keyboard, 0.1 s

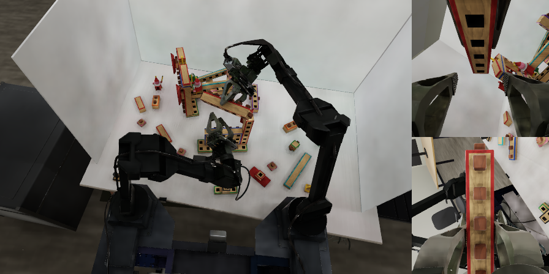R 70 652 503, -63 50 -59, 51 84 17, 31. L 42 681 464, -21 -13 97, 49 84 22, 55. Camera 996, 1 87 50, 100 -1 0

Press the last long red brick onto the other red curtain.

R> x31 L> a1 r1 w5 k1 e1
